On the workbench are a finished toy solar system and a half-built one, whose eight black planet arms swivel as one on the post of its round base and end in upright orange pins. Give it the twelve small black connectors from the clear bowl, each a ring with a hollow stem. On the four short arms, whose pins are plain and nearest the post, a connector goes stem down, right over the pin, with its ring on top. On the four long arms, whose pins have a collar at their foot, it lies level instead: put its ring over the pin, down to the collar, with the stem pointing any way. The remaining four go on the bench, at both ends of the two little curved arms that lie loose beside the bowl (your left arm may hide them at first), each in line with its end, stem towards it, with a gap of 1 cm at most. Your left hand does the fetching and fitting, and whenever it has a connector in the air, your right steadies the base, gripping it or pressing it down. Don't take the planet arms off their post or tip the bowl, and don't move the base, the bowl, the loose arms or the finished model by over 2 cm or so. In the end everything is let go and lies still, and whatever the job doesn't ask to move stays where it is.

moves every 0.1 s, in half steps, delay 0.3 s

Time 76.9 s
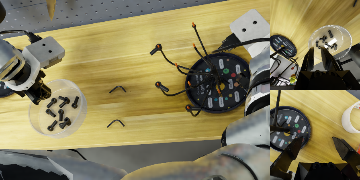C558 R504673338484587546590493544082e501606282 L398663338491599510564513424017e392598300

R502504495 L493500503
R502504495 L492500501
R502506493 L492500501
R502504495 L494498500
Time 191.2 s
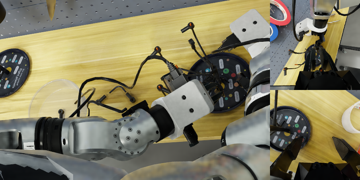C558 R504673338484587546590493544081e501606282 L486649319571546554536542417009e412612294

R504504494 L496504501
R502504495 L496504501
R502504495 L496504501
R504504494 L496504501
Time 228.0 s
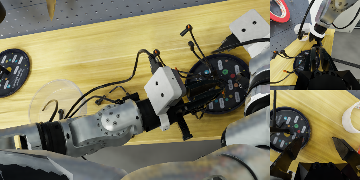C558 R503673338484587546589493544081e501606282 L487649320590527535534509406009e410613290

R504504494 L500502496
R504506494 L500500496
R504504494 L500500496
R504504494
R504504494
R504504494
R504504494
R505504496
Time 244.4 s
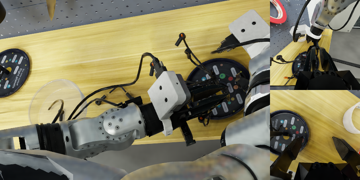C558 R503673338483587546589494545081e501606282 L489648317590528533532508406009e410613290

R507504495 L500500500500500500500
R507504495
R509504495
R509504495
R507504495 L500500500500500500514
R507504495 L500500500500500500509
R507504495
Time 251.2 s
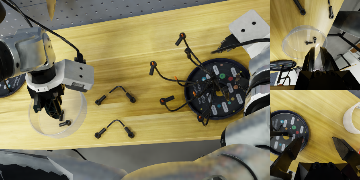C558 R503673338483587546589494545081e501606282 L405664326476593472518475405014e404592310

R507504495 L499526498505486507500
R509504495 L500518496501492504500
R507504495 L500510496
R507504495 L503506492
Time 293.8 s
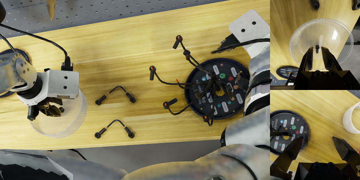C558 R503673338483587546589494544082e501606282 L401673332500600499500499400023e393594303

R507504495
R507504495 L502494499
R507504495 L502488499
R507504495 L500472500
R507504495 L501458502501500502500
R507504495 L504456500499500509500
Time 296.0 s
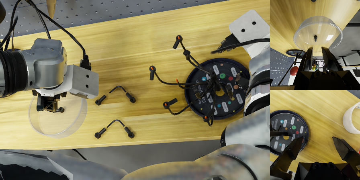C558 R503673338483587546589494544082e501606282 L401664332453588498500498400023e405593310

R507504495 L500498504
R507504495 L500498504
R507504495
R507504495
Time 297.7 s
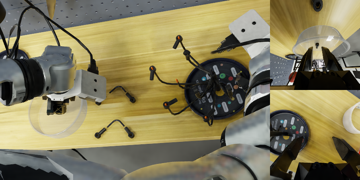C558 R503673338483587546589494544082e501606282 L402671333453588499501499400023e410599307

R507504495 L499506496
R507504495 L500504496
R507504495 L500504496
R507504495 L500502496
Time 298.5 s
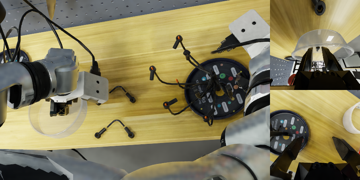C558 R503673338483587546589494544082e501606282 L402673333453588499501499400015e413601306

R507504495
R507504495
R507504495 L499498498
R507504495 L499494498
R507504495 L501480497
R507504495 L501466502
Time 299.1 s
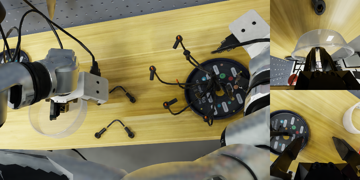C558 R503673338483587546589494544082e501606282 L402673333453588499501499400009e412600307

R507504495 L505454502
R507504495 L507452502
R507504495 L504460500
R507504495 L506470500
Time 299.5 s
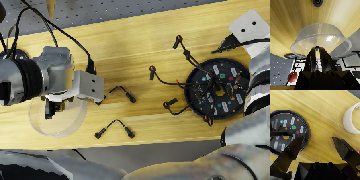C558 R503673338483587546589494544082e501606282 L401668333453588499502499400009e408597308

R507504495 L507484502
R507504495 L504490505
R507504495 L504494505
R507504495 L505494507
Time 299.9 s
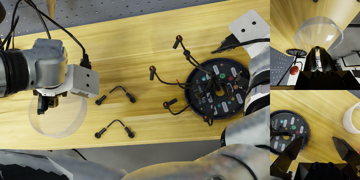C558 R503673338483587546589494544082e501606282 L401663332453588498501499400009e405593310

R507504495 L505496507
R507504495 L502496506
R507504495 L501498504
R507504495
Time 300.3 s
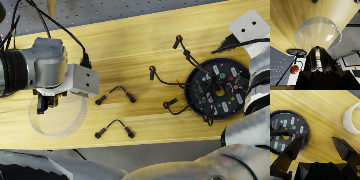C558 R503673338483587546589494544082e501606282 L402663332453588498501499400009e405593310

R507504495
R507504495
R507504495 L507498502500500496500
R507504495 L513496501501500491500
R507504495 L529490498501498480500
R507504495 L545488496502496471500
R507504495 L560482494503494463500
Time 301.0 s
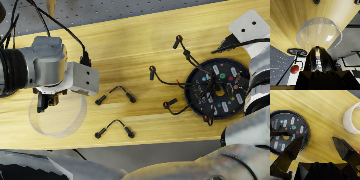C558 R503673338483587546589494544082e501606282 L402662333455589499501499400009e404592310

R507504495 L574482493504494456500
R507504495 L576480491503492452500
R507504495 L581480488504492449500
R507504495 L583476492507492450500
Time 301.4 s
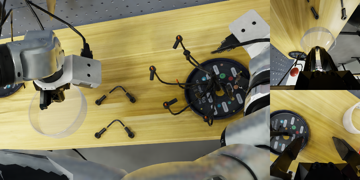C558 R503673338483587546589494544082e501606282 L410659332472596500505501400009e400590309

R507504495 L585474493507492450500
R507504495 L584472496509492450500
R507504495 L580472497509492450500
R507504495 L582470497511492449500
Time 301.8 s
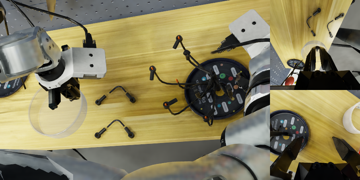C558 R503673338483587546589494544082e501606282 L423656330499600502511502401009e395590307

R507504495 L583468498511492449500
R507504495 L581466499513492450500
R507504495 L580464502513492450500
R507504495 L583464498513492450500
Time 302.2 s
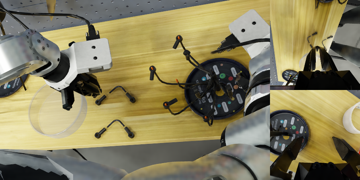C558 R503673338483587546589494544082e501606282 L433653329523597507517503401009e392593304

R507504495 L583462498512492448500e502542465
R507504495 L580462497515490449500e505544462
R507504495 L576460503518490451500
R507504495 L571458507519490454500
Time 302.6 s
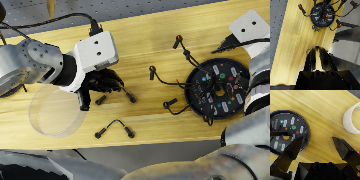C558 R503673338483587546589494544082e501606282 L448649328551585515524502403009e391598298

R507504495 L565464503516492458500
R507504495 L550470502513492467500
R507504495 L541476501511494472500
R507504495 L534480500508496476500
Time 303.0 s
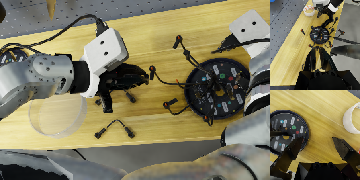C558 R503673338483587546589494544082e501606282 L460644328570567525531503405009e393605292

R507504495 L531484497507496478500
R507504495 L525486497506496481500
R507504495 L518490495504498488500
R507504495 L516494496502500489500
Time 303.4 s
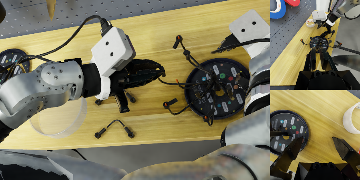C558 R503673338483587546589494544082e501606282 L466642329577556531535503406009e394608290

R507504495 L517496494502502489500
R507504495 L516498492500502489500
R507504495 L512502491499504492500
R507504495 L509504490498506494500
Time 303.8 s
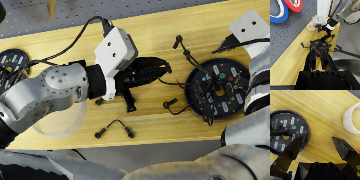C558 R503673338483587546589494544082e501606282 L468641329580551533537504407009e396609288

R507504495 L507504491498506494500
R507504495 L507500491498504494500
R507504495 L508496493
R507504495 L508494493
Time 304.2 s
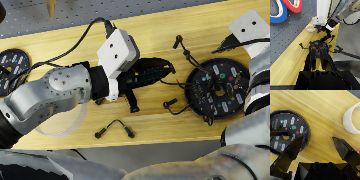C558 R503673338483587546589494544082e501606282 L468642329581549532535502406009e396610288

R507504495 L507494491
R507504495 L509492490
R507504495 L510492492
R507504495 L508494493
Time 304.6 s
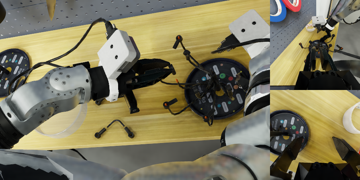C558 R503673338483587546589494544082e501606282 L469643329581549531535502406009e396610288

R507504495 L504498494
R507504495 L502498495
R507504495
R507504495
R507504495
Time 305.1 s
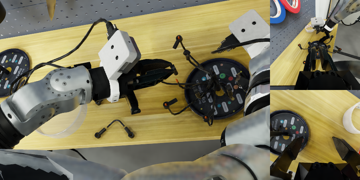C558 R503673338483587546589494544082e501606282 L469642328582548530534501406009e397610288

R507504495
R507504495 L498502501
R507504495 L496502500
R507504495 L495506498
R507504495 L493508498
R507504495 L494510500
R507504495 L494514502499502503500
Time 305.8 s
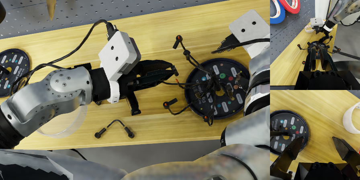C558 R503673338483587546589494544082e501606282 L469642328583548530534501406009e396610288

R507504495 L496514501
R507504495 L499512503
R507504495 L499506503
R507504495 L499504503
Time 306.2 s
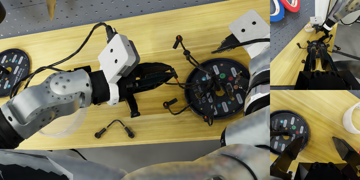C558 R503673338483587546589494544082e501606282 L469644327583548529534500406009e396610287

R507504495
R507504495
R507504495
R507504495
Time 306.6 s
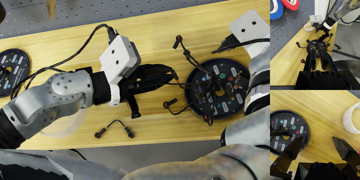C558 R503673338483587546589494544082e501606282 L469645327583548529534499406009e397610287

R507504495
R507504495
R507504495
R507504495
R507504495
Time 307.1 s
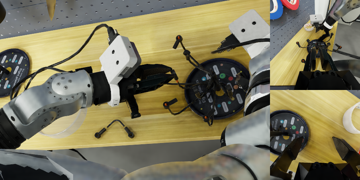C558 R503673338483587546589494544082e501606282 L469645328583548529533500406009e397610287

R507504495 L500502500
R507504495 L500504500
R507504495 L500504500
R507504495 L500504500
R507504495 L500506500
R507504495 L499508498
R507504495 L499506498
R507504495 L501508497
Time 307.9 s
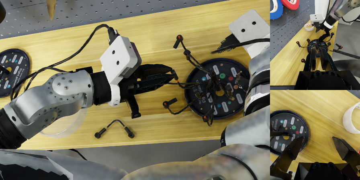C558 R503673338483587546589494544082e501606282 L469646328583548529533500406009e397610287

R507504495 L501510497
R507504495 L499514498
R507504495 L499516498
R507504495 L501514497
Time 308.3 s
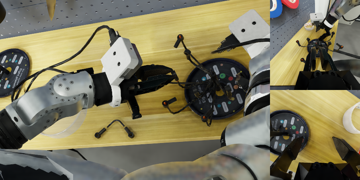C558 R503673338483587546589494544082e501606282 L468647328582548530533501406009e397611287

R507504495 L501512497
R507504495 L500500500500500500500
R507504495
R507504495
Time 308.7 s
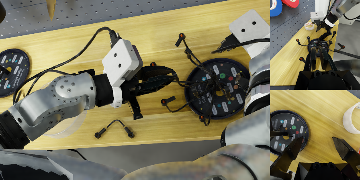C558 R503673338483587546589494544082e501606282 L468648329583547530533502406009e398611287

R507504495
R507504495
R507504495
R507504495
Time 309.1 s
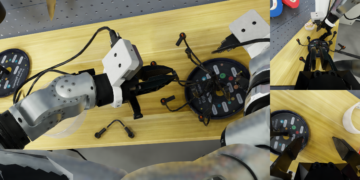C558 R503673338483587546589494544082e501606282 L468648329583547530533502406009e398611287

R507504495
R507504495 L502502499
R507504495
R507504495 L498504501
R507504495 L498506501
R507504495 L498508501
R507504495 L498510501
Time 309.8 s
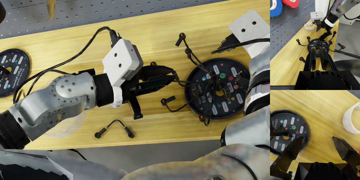C558 R503673338483587546589494544082e501606282 L468648328583547530533502406009e398611287

R506504493 L500500500500500500500
R506504493
R504504494
R504504494
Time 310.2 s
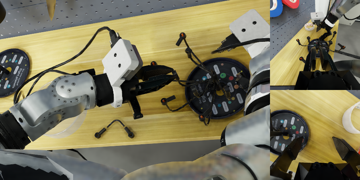C558 R503673338483587546589494544082e501606282 L469648329583546530533502406009e398611287

R504504494
R504504494
R504504494 L500500500500500500509
R504504494 L501500502500500500509
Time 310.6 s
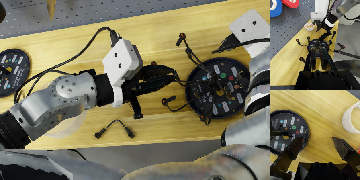C558 R503673338484587546590494544082e501606282 L469648329583547530533501406009e398611287

R504504494 L501500502502500499506
R504504494
R504504494
R504504494
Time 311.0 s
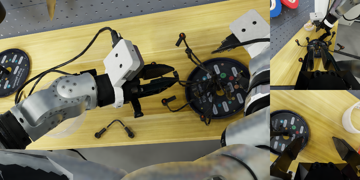C558 R503673338484587546590494544082e501606282 L469648328584546529533501406017e398611287

R504504494 L498496501
R504504494 L498492501
R504504494 L498482501
R504504494 L496476501498498501500
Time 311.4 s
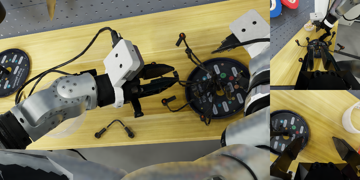C558 R503673338484587546590494544082e501606282 L469648328584546530533501406017e398611287

R504506494 L491476504496492506500
R504504494 L483478506495486510500
R504504494 L469494509491480521500
R504504494 L457508510488478526500
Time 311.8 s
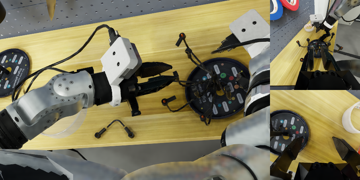C558 R503673338484587546590494544082e501606282 L468645328583547530533502406017e397610287

R504504494 L449520511484478532500
R504504494 L441522514482478537500
R504504494 L438526513480482538500
R504504494 L434528512479484540500
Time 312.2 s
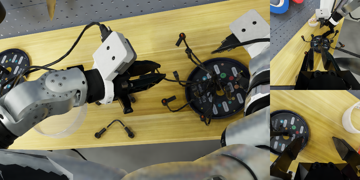C558 R503673338484587546590494544082e501606282 L462646330571561536544502410017e395609288

R504504494 L431530511477484541500
R504504494 L432530513474484540500
R504504494 L428534512474484540500
R504504494 L429534510474486540500
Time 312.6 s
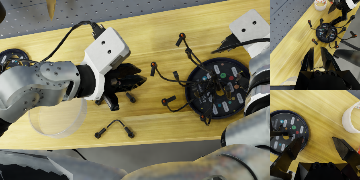C558 R503673338484587546590494544082e501606282 L452650332551579533551503414017e395606292

R504504494 L427534506472488539500
R504504494 L429534505470488539500
R504504494 L452524503480490525500
R504504494 L454524503481490524500
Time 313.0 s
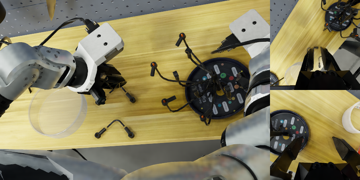C558 R503673338484587546590493544082e501606282 L440655334529593524556504417017e397604298

R504504494 L456520504483492522500
R504504494 L454518509484494525500
R504504494 L468512506489494517500
R504504494 L474512505490496512500
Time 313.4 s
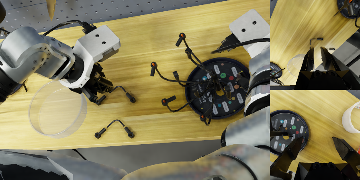C558 R503673338484587546590493544082e501606282 L433659334514598513559502420017e400601302

R504504494 L474510505491496510500
R504504494 L476510509493496511500
R504504494 L479510508493496511500
R504504494 L484506508495498508500
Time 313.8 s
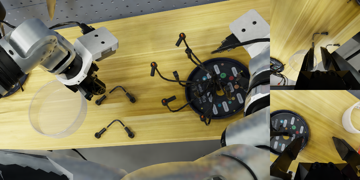C558 R503673338484587546590493544082e501606282 L428661335505600505561501421017e403599305

R504504494 L484508508496498506500
R504504494 L486510508495498504500
R504504494 L488506509
R504504494 L492504507
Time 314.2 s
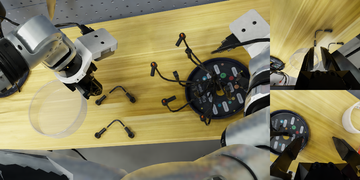C558 R503673338484587546590493544082e501606282 L426663335501600501561500421017e405598307

R504504494 L494502507500498500500
R504504494 L495500508
R504504494 L494498507
R504504494 L497496508
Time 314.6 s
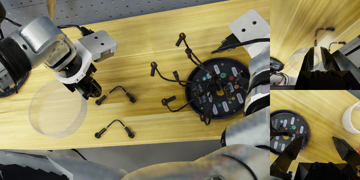C558 R503673338484587546590493544082e501606282 L425665335500600499562499421017e406598307

R504504494 L497496508
R504504494 L497496508
R504504494 L498496507
R504504494 L498498505
